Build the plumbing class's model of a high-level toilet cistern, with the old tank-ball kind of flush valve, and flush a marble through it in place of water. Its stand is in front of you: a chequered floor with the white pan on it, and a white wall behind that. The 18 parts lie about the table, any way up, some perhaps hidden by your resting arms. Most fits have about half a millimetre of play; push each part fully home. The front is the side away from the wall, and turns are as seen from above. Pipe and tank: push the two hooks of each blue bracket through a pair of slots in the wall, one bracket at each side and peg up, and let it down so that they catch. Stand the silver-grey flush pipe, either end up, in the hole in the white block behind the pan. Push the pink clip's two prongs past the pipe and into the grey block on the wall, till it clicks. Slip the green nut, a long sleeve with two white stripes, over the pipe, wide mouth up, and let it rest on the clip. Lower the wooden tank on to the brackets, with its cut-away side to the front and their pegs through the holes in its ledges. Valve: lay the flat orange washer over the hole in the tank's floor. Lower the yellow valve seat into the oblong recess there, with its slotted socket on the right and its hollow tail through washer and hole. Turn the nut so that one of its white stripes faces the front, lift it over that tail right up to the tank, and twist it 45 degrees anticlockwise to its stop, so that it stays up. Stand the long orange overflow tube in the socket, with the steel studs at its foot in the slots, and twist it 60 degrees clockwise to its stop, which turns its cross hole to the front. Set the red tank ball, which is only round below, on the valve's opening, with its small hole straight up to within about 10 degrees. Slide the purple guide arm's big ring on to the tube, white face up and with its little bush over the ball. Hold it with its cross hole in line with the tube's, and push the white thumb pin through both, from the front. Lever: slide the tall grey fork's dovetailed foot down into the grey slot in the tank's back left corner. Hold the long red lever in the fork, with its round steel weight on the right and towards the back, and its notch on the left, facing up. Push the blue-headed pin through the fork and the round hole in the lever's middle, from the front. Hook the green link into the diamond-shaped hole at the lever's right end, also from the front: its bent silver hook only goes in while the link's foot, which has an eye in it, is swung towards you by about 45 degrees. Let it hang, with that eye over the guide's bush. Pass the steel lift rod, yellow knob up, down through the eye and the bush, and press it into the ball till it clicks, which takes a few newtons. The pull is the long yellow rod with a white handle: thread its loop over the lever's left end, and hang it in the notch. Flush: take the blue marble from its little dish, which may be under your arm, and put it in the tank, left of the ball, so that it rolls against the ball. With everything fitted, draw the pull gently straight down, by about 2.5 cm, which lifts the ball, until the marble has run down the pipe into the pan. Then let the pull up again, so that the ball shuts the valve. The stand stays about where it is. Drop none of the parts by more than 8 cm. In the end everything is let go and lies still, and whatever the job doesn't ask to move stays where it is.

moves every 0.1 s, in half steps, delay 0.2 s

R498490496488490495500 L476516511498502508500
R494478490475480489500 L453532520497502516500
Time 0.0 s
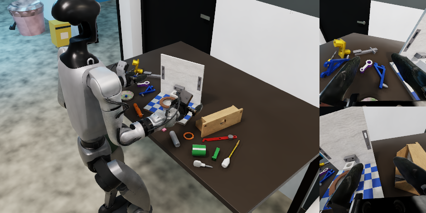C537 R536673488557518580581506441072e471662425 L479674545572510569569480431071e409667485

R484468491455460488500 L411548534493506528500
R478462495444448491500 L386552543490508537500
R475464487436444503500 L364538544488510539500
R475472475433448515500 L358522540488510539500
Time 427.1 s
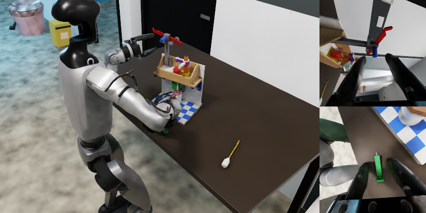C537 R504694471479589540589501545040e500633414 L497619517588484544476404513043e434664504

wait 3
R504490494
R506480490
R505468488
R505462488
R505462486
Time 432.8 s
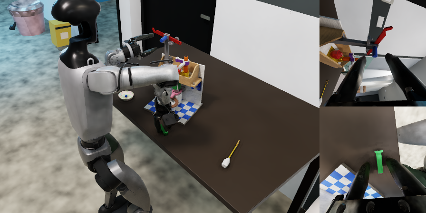C537 R506695469503600498411501454037e508614444 L497619517588484544476404513043e434664504

R498502496
hold
hold
hold
R498500500498500502464
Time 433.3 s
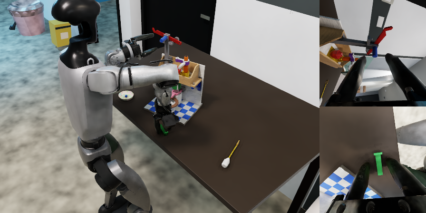C537 R506696468502600498411501455037e508614445 L497619517588484544476404513043e434664504

R500500500498500502464
R500500500500500500479
R500500500500500500490
R500500500500500500490
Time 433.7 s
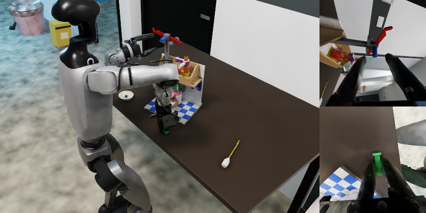C537 R506696468502600497411500455011e508614445 L497619517588484544476404513043e434664504

R500500500500500500490
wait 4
R500488500 L495494516510488498500
R500476500 L489488533520478497500
R500452500 L476478555538460494500
R498434500e492436498 L467470566552448494500
R497450512502516504490e490450506 L465470558560444497500
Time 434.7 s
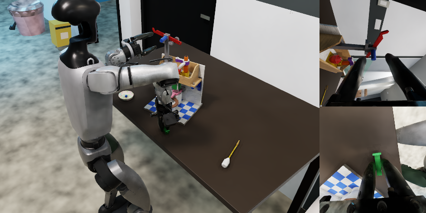C537 R507693469503600498411502455011e508612445 L496618520584479549474404504043e433664505

R493478518504532510490 L466474546562446501500
R495484526507556514490 L471480525566452505500
R502468542509570514490 L477484513566456509500
R500446540507576516490 L486490495571462517500
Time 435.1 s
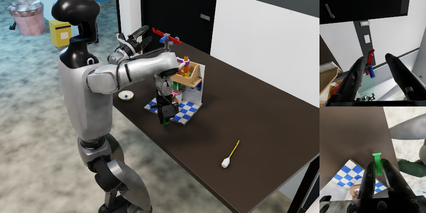C537 R506685471500600499406500466011e507604445 L491613530567458561479410462043e429663510

R498428538507574516490 L495496482573466523500
R494406540511562514490 L509510470577470531500
R492392540512554509490 L518520461576474535500
R492380550520538499490 L530536457576480541500
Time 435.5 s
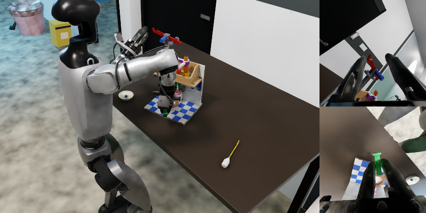C537 R507675477494600504400494508011e505600445 L489612529560440552500434425043e424662514

R495376558526528491490 L536548456574484545500
R501380570533518478490 L540564462570488551500e473488515
R507384578539516472490 L543574466566488553500e477488515
R518388583543524468490 L537572482556488550500
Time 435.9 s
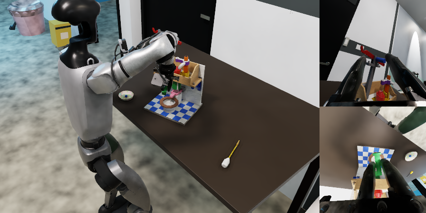C537 R508654486502598518404496529011e501589443 L495619521572438530521478405043e420659518

R524388583547532468490 L530564493548490544500
R529406567543538476490e486484493 L520548499533492533500
R528422549539542486490e496494492 L514534503525494525500
R524452543526526497490 L508514504513496511500
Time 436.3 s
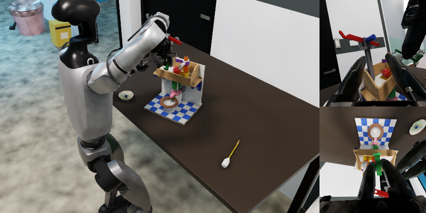C537 R511634500526588539410508542011e495581442 L501632517588455516526518405043e416657521

R524470543514512499490 L502500504506498504500
R519484529508504500490 L500492504
R513488513 L498492504
R504492506 L498490504
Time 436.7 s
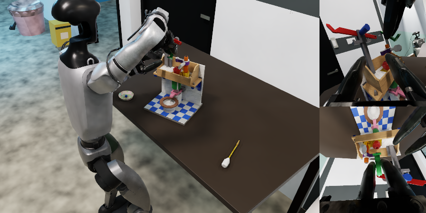C537 R515627507535582545417505555011e495581444 L502636517591461514525527407043e416655522

R504494504 L498490504
R504494504 L498492504
R504494504 L498494504
R504494504 L498496502
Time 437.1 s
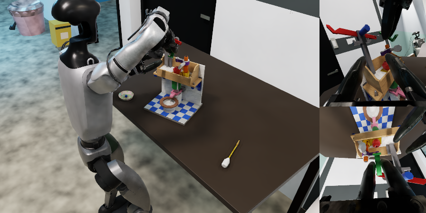C537 R516626507536581546417505555011e495581445 L502636517591461514525527407043e416655522

R502496504 L500498502
hold
hold
hold
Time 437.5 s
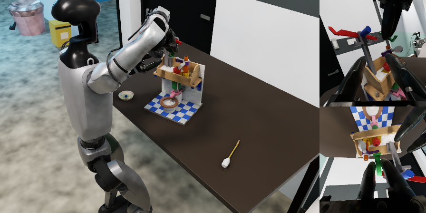C537 R516626508536581547417504556011e495582445 L502635518591460514526527407043e416655522

hold
R500502506498500502490
R503502512498498506490
R503502512498498506490
R502500506
hold
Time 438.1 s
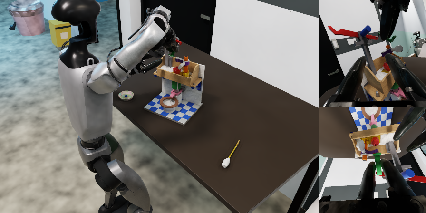C537 R517626509534582547417503556011e495582446 L502635518591461514526528408043e416655522

hold
hold
hold
hold
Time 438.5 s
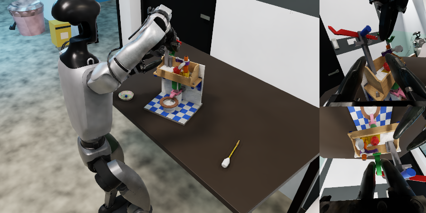C537 R517626510533582547417502555011e495582447 L502635518591461514526528407043e416655522

R500500500500500502490
R500500500500502504490
R502500506
R504500510
R509500512
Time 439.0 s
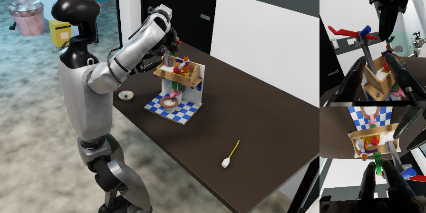C537 R517626510533582547417502556011e495582448 L502635518591461514526528407043e416655522

R511500512
R508500508
R504500504
hold
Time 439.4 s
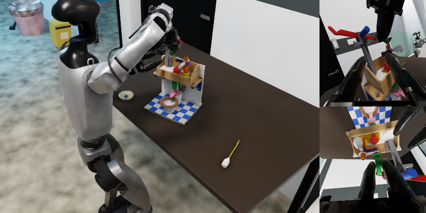C537 R518626512532582546417501556011e495583450 L502635518591461514526528407043e416655522

hold
hold
hold
R502502502508500494490
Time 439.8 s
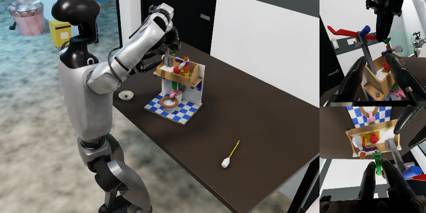C537 R518626512532582547417501556011e495583450 L502635518591461514526528407043e416655522

R502504504517500487490
R500506506525500483490
R498502508527498483490
R498500510523498483490
R499498512521498485490
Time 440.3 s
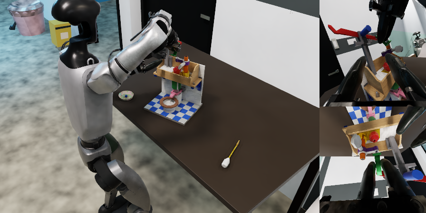C537 R519627513536577553417500556011e496584446 L502635518591461514526528407043e416655522

R501498512519498487490
R500498510520498489490
R500498510519498487490
R501496512519498487490
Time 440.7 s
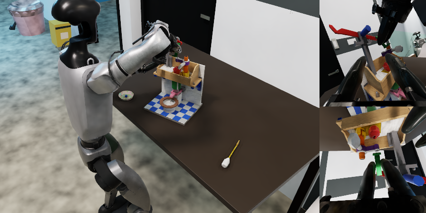C537 R520628514544565562418501557011e499586442 L502635518591461514526528407043e416655522

R499496512521498485490
R499496512523498485490
R498496510523498485490
R498496510523496485490
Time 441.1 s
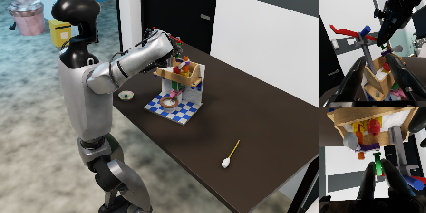C537 R521629515549554569418501557011e501588440 L502635518591461514526528407043e416655522

R500500500500500500490
R500500500500500500490
hold
hold
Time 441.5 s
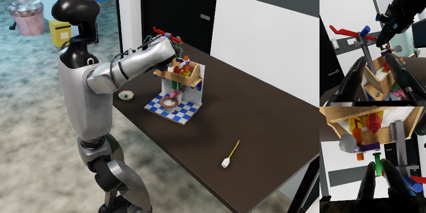C537 R522629516551546573418501557011e502591440 L502635518591461514526528407043e416655522

hold
hold
hold
hold
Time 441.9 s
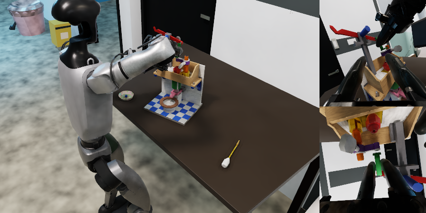C537 R522629516551546573418500557011e502591440 L502635518591461514526528407043e416655522

R498498498496498504490
R496498496490496508490
R496498496487494513490
R496496496487494513490
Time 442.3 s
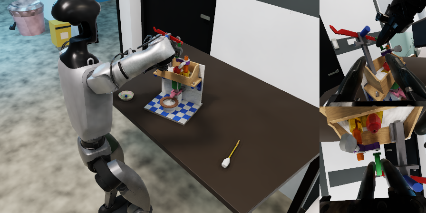C537 R522629516550547573418501557011e502590440 L502635518591461514526528407043e416655522

R496496496487494515490
R496494494487494515490
R496494494487494515490
R496494496487496513490
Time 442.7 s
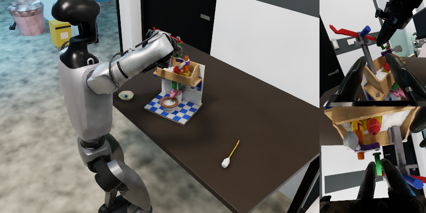C537 R521628515544556570415500553011e501588439 L502635518591461514526528407043e416655522

R496494498492498508490
R498496500
R498496500
R498494500
